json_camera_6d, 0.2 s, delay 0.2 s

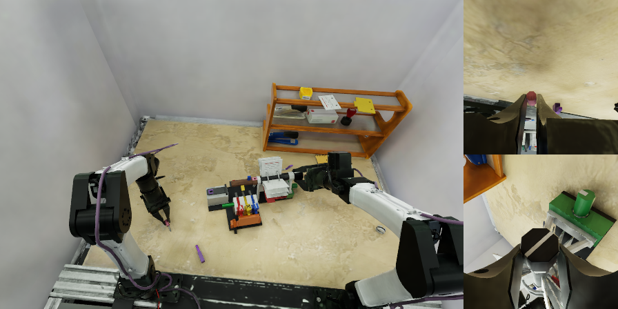R 252 78 844, -23 -7 97, 11 99 10, 38. L -239 233 804, 12 78 62, 85 -41 34, 10. Camera 819, 2 -62 -79
{"right": {"position": [0.252, 0.078, 0.844], "rotation": [0.968, -0.127, 0.216, 0.108, 0.989, 0.097], "gripper": 0.038}, "left": {"position": [-0.239, 0.233, 0.804], "rotation": [-0.518, -0.480, 0.708, 0.846, -0.407, 0.343], "gripper": 0.010}}

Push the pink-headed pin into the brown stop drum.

{"right": {"position": [0.250, 0.079, 0.843], "rotation": [0.966, -0.132, 0.221, 0.112, 0.989, 0.098], "gripper": 0.023}, "left": {"position": [-0.239, 0.227, 0.799], "rotation": [-0.521, -0.484, 0.703, 0.844, -0.418, 0.337], "gripper": 0.000}}
